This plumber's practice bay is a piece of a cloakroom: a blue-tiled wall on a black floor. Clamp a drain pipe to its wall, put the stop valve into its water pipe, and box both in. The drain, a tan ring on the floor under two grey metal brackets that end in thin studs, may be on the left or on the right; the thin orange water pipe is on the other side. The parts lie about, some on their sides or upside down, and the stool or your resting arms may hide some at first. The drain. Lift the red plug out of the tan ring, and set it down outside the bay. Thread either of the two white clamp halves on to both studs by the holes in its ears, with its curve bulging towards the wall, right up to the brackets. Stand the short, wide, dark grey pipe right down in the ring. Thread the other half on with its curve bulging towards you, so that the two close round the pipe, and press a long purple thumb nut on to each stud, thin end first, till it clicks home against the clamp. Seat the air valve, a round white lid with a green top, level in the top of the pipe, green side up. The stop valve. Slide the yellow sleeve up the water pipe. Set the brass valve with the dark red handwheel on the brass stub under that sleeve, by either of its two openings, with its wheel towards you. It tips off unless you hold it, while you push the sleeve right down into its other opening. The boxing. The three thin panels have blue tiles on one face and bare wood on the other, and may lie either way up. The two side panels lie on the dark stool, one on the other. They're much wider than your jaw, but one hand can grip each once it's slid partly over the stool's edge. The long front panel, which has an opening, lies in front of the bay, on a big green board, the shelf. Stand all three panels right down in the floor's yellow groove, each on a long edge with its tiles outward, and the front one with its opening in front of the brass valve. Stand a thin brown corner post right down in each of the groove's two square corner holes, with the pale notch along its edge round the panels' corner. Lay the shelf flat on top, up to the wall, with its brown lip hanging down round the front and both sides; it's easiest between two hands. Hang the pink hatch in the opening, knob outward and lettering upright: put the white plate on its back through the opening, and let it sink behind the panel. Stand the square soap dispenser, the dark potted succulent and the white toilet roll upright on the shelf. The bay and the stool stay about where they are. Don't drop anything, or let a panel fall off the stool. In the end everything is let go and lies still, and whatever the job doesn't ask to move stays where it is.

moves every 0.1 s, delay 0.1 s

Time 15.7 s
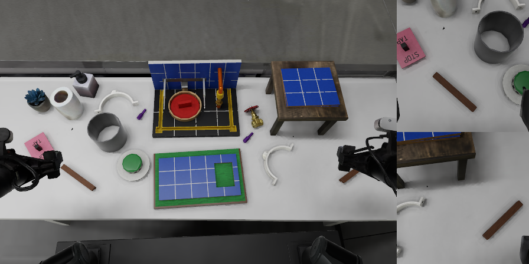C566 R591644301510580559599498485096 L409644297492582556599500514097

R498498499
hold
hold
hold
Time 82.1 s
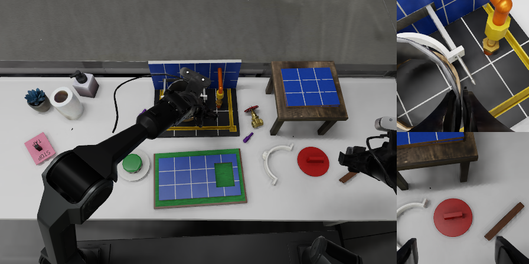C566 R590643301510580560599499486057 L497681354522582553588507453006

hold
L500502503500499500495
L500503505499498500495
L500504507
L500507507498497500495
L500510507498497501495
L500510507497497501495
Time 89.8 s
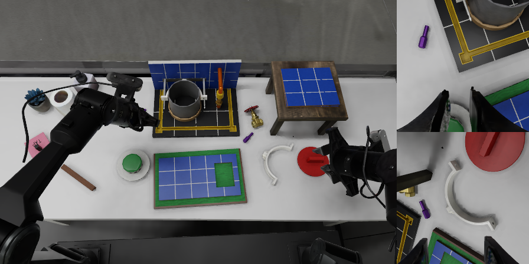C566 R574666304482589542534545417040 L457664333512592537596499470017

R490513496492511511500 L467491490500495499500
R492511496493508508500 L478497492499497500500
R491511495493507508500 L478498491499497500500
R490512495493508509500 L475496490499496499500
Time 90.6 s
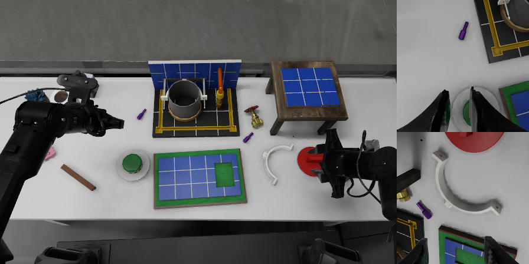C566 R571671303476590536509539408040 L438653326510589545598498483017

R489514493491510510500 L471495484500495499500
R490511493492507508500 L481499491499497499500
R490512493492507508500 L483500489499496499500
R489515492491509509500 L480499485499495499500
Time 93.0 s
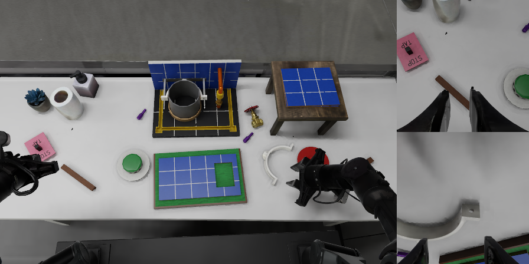C566 R562694299468592523454506412040 L409642296490580559599501515017

R491504487494500504500 L499501503
R491503488494499504500 L499500502
R492503488495498504500
R493503488495498504500
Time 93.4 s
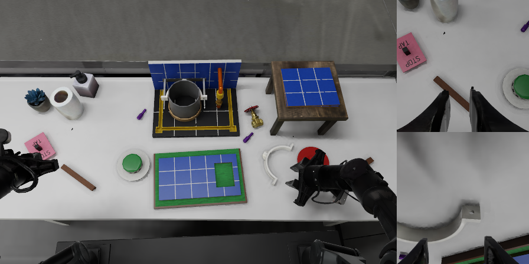C566 R562694299468592524452505413040 L408642297491580559599500514017

R493503488495498504500
R494502491496498503500
R496500495
R498500497
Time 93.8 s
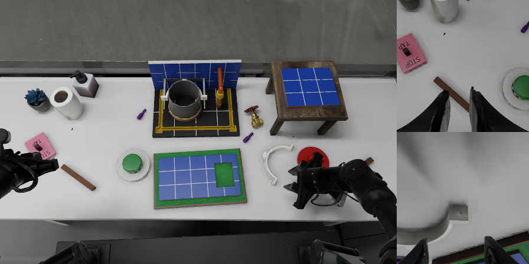C566 R561695296465592520453501412040 L408642297491580559599500514017

hold
hold
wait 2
R495511504501502500500
R491520507501503500500
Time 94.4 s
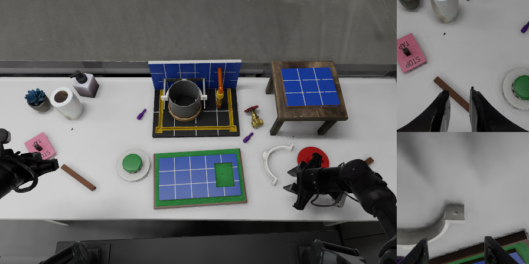C566 R560695296464592519454500411040 L408642297491580559599500514017

R491520509501504499500
R493518510502504498500
R494516509502503498500
R495515508502502498500
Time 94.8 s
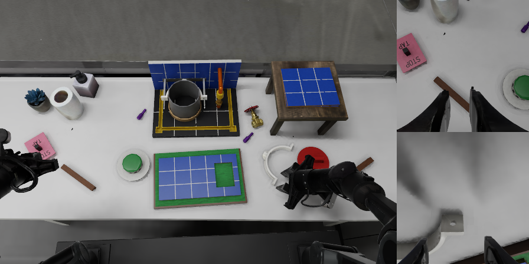C566 R557701297464591519450498413040 L408642297491580559599500514017

R498510506
R499508505
R499508504
R498508504
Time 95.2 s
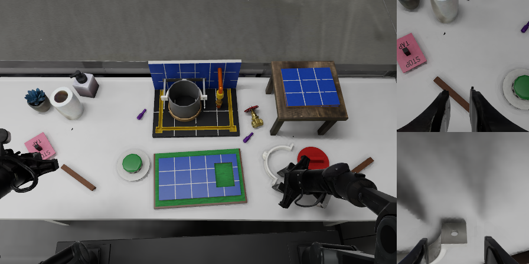C566 R555705298465591520448499414040 L408642297491580559599500514017

R499507504
R499506504
R498507503
R498506503
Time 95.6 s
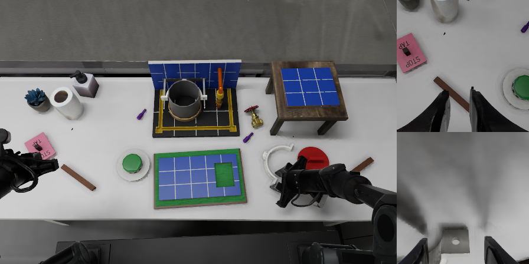C566 R554708299465591520448499414040 L408642297491580559599500514017

R500503502
hold
R501500501501499499460
R501500500501499499460
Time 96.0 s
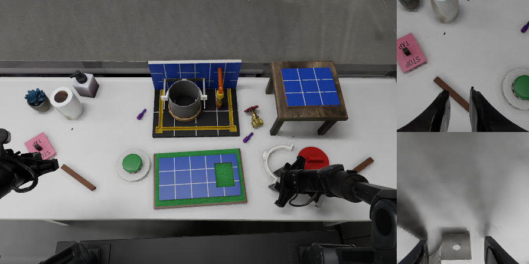C566 R554709300465591521448499415033 L408642297491580559599500514017

R500500500501499499475
R500499500500499499479
R501499500500499499479
R501499501500500499479
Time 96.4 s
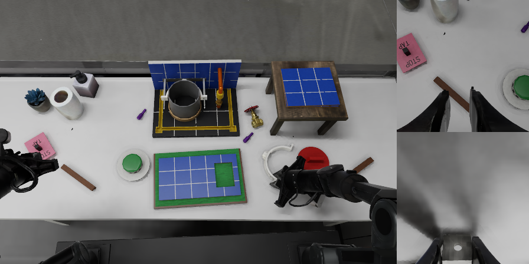C566 R554709300465591521448500414021 L408642297491580559599500514017

hold
hold
hold
hold
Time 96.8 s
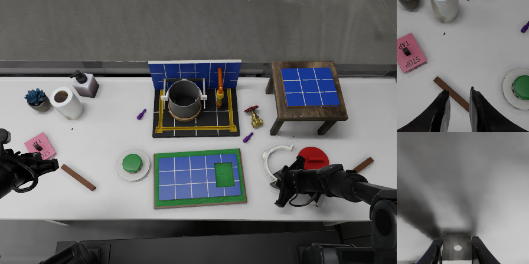C566 R554709299466592520449500414021 L408642297491580559599500514017

R500490501
R500481501
R499472495502495501490
R496467489503490503490
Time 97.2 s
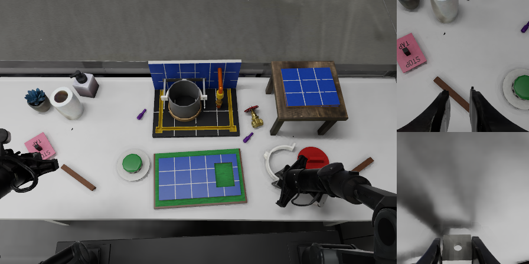C566 R555706299467592521449501414021 L408642297491580559599500514017

R495470481504484503490 L507491510499505502519
R495474477504482503490 L514483520498510503519
R496483483503486502490 L512483519498509503509
R496487481503485502490 L516487520496510504500
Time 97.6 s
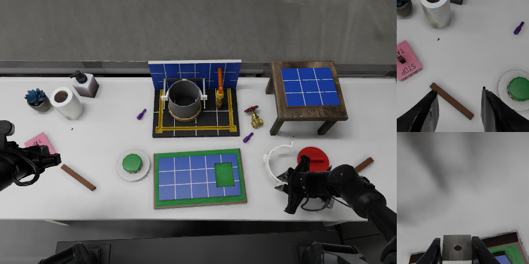C566 R554697293462590519463504407021 L411639301494580559600501508035

R496488478504484502490 L522492522494513505500
R496489479503485502490 L522494521494512505500
R494489482503485502490 L525502518494512506500
R494488486503485501490 L528509516493513507500
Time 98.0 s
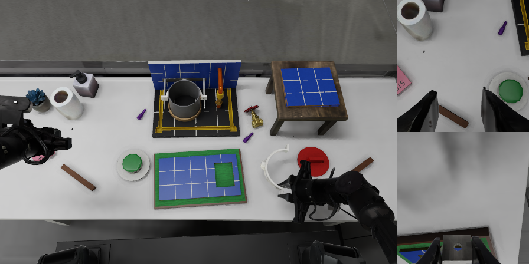C566 R554693287459590517479509403021 L418638310500584555600504493035

R494488490503486501490 L526509512495512507500
R491485503504486501490 L527510511496512507500
R488481517506485501490 L529511511497512508500
R486480524507485501490 L529510511497512508500
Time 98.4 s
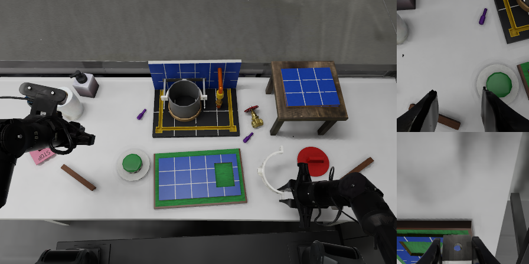C566 R553689285458590515494514401021 L428643315504588547597507477035

R482480528507486502490 L530510509498512508500
R478482531506486502490 L531510506499513509500
R476482533506487502490 L531509505500513509500
R471485533506487502490 L532509503501513509500
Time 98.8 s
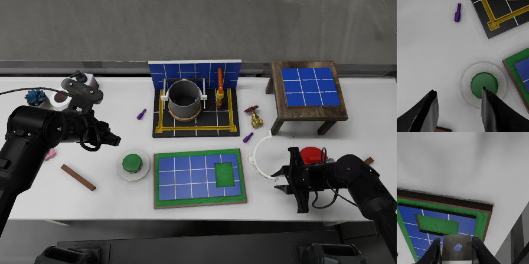C566 R548683294456589515510521403021 L441649318506591540592511462035

R468488533505487503490 L533509501501513509500
R467489533506488503490 L533508500501513509500
R464494531505488504490 L532507498502513509500
R460497528505488504490 L532506496503513509500
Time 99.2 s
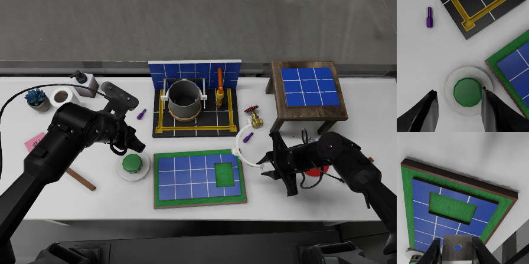C566 R540681301454588510525523406021 L452655319506593537585515449035

R458499526504487505490 L532506494504513509500
R457502523504488505490 L532505492504513509500
R456503521504488506490 L531505491505513508500
R458503518504489506490 L528503491505512508500
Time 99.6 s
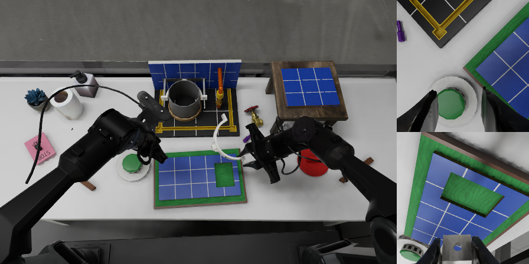C566 R527683308451587502540525412021 L467662316505594534573520434035

R469499515504493505490 L517498495505508506500
R473498512504494505490 L512495495506507505500
R475497510504495505490 L510493495506506505500
R475497509504495505490 L509493495506507505500
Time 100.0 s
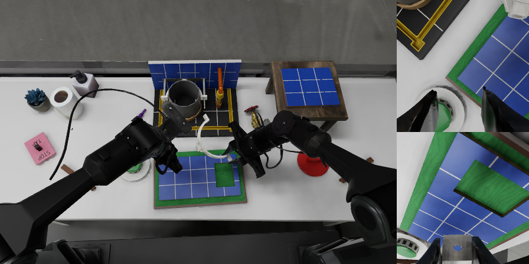C566 R518687310449586497549526417021 L476666313504594534565523427035

R478495509504497504490 L506493496506506504500
R481494509504498504490 L504491498506505504500
R483493508504498505490 L502490499506504504500
R485492508504499505490 L500490499505503504500
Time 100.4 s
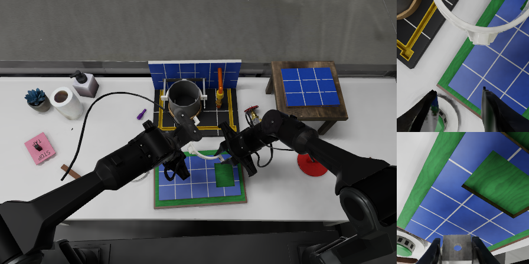C566 R513689311449586495553527419021 L481668311504594534559525423035

R485491508504498505490 L500489500506503503500
R485491508504499504490 L500488500506503503500
R485491508504499504490 L499488500506503503500
R488490507503499504490 L497488501505502503500
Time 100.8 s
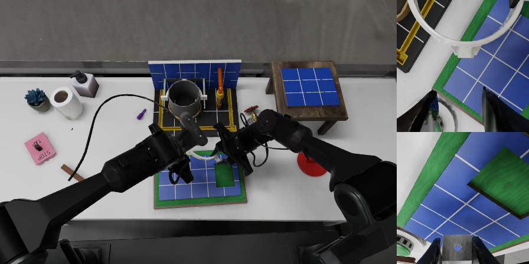C566 R511690311449586494555527421021 L483670310504594534556526422035

R491489508503500504490 L495486503505501502500
R493488507503501505490 L493485504506501502500
R493488506503501505490 L493485503506501502500
R493488505503501504490 L493485503506500502500
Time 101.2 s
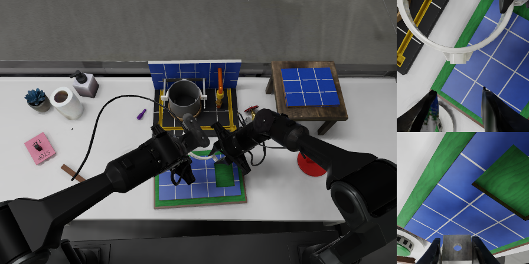C566 R509691311449586493556527421021 L484670310504594534556526421035

R494488505503501504490 L492485503505500502500
R495489505503501503490 L492486502504500502500
R496491504503500503490 L493490501503500501500
R498493503503500502490 L495494500
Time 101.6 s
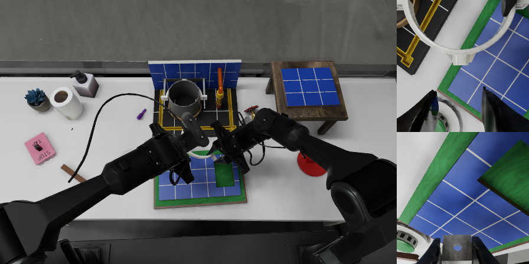C566 R508690312447584494554529421021 L483668310503593537555530422035

R499495502 L498498500
R500497501 L498501499
L499502499
hold
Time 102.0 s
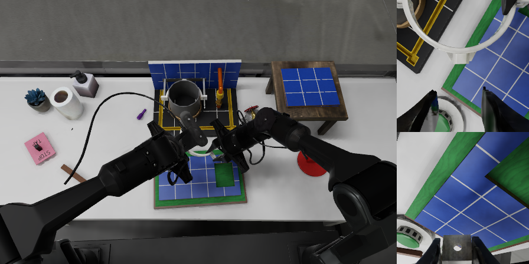C566 R508688313445584496554532422021 L482666311503592539555531422035

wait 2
L501514505501500498500
L502523509502501497500
L503522510502501496500
L504521512502500496500
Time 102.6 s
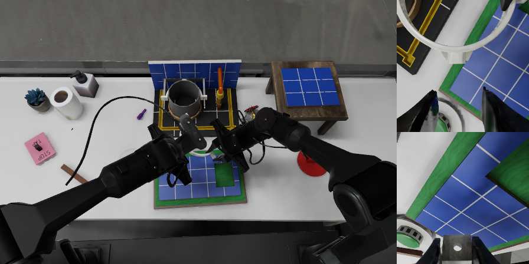C566 R508688313445584496554532422021 L482670311504592539554531422035

L504519512502500496500
L504518512502500496500
L504513509502500497500
L504510508
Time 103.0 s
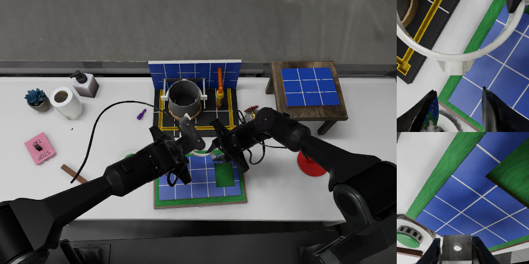C566 R508688313445584496554532422021 L483676313507591541555531422035

L503509508
L503510508
L502509508
L502509507
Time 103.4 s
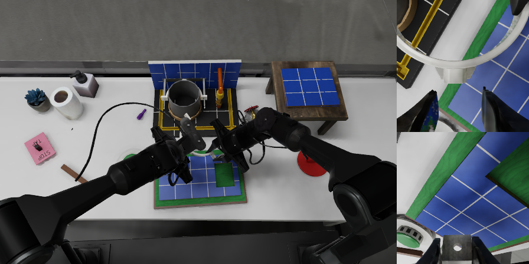C566 R508688313445584496554532422021 L483679314507591541555531422035

L502509507
L503508507
L502505506
L502503505
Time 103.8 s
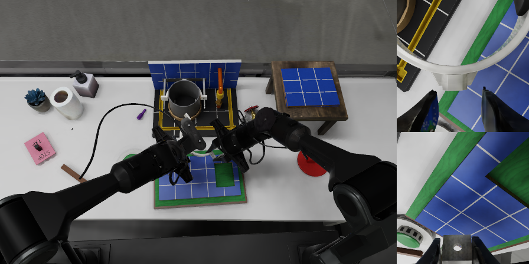C566 R508688313445584496554532422021 L483681315507591541555531422035

L502501504500499498465
L502501504500499498465
L502501504500499498480
L502501503500500498484
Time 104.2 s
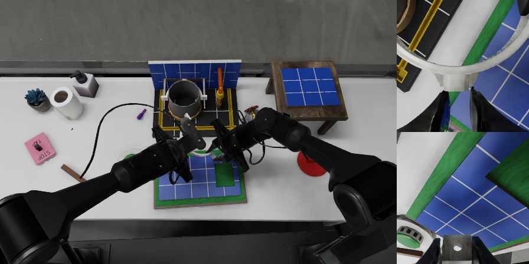C566 R508688313445584496554532422021 L483682316507591542555531423017

L502501503500500498484
L502501502500500499484
L502501501
hold
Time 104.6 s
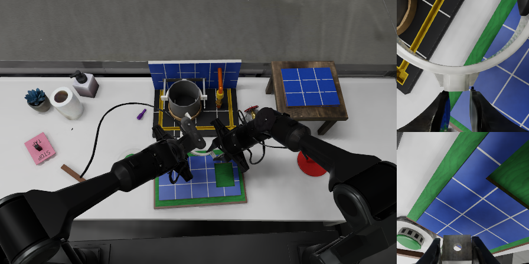C566 R508688313446584497553532422021 L483682316508590542554531422017

hold
hold
hold
hold
R499500498
hold
R499500498
R499500498
R499500499
R499500499
hold
R499500499
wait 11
R499499499499500500516
R499499499500500500516
R499500499499500500513
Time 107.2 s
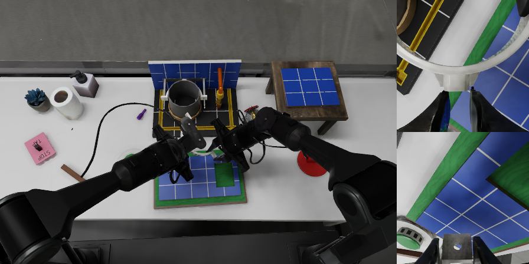C566 R507688312445584495555532423029 L484682316508591541555531423017

R504502506500504499500
R505502508501505499500 L499498500
R504502507501505499500 L499498500
R504502506501504499500 L499498500
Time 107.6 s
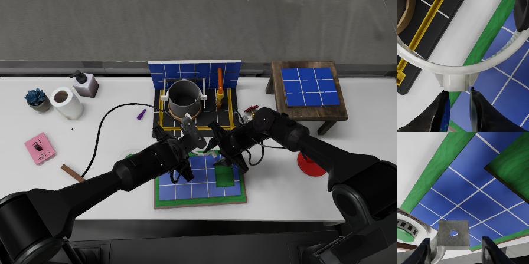C566 R507687311445583493557531424036 L484682316508591541556530423017

R503502505501504499500
R503502504
R509493502
R515484501
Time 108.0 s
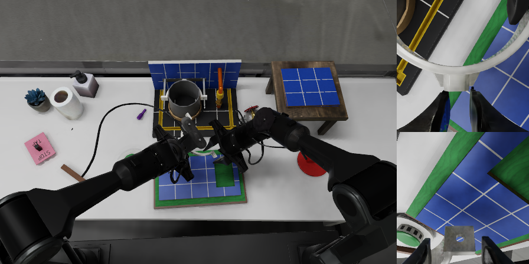C566 R507687313445583496554532422036 L484682316508591541555531422017

R522475502501499499500
R526470501502497499500
R523471501503497499500
R527475503508495498500 L501499498498495498490
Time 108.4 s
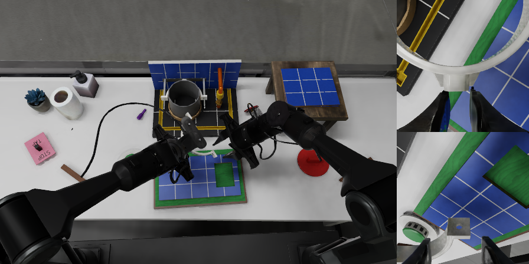C566 R514680315446584499553534422036 L484682317508591542555531422017

R531478506512494497500 L503498497496492496490
R530482507513493497500 L504498496496490495490
R532484506514492496500 L505498494494487494490
R534485504515491494500 L506498493493485493490
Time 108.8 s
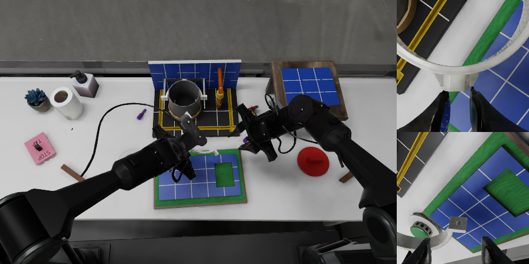C566 R523673317447584507556541428036 L485681316509591541560528425017

R530488502513492494500 L506498493493486494490
R532488501513493493500 L507499492492485494490
R535488501513493492500 L508500491491484493490
R530491501511493493500 L507501491492487495490
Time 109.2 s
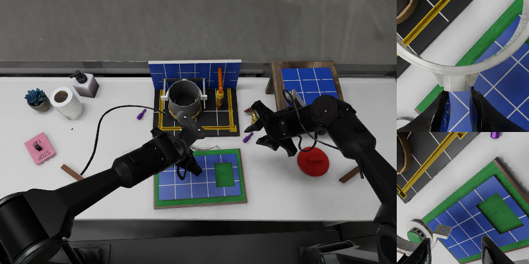C566 R534667320450585518563549440036 L486679315510592537573519434017

R531490499512493491500 L509502489491486495490
R534489498513493489500 L510502488490485495490
R530492499511494490500 L510503488491487495490
R532492498511494489500 L513509486490486498490
